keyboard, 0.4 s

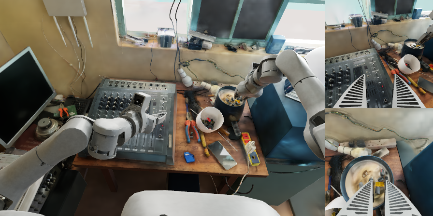R 413 714 717, 7 88 46, 98 1 -18, 28. L -8 608 519, 35 57 74, 90 1 -43, 69. Camera 888, 2 75 66, 100 -3 0

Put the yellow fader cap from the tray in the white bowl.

R> f14 w1
